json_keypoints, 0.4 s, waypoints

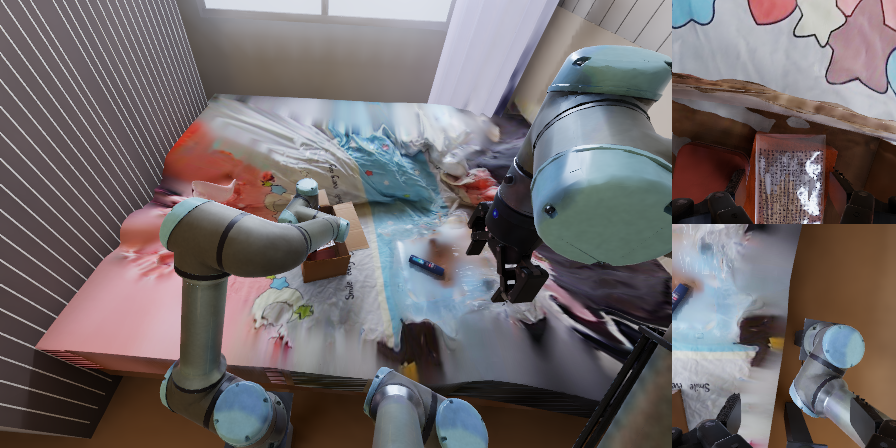R 171 -189 593, -4 -7 -100, -99 -14 5, 87. L 621 174 50, -1 -1 -100, 87 49 -1, 70. Camera -87 53 987, 66 2 -75, 7 -100 3
{"right": {"points": [175.1, -179.9, 712.7, 224.0, -181.1, 590.7, 117.8, -196.1, 595.5]}, "left": {"points": [621.8, 174.4, 170.0, 660.1, 196.0, 49.6, 581.8, 151.6, 50.4]}}

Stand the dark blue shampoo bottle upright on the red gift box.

{"right": {"points": [175.1, -179.9, 712.8, 224.1, -181.1, 590.8, 117.7, -196.1, 595.6]}, "left": {"points": [607.5, 68.4, 299.8, 652.3, 100.6, 183.8, 564.7, 74.1, 178.9]}}
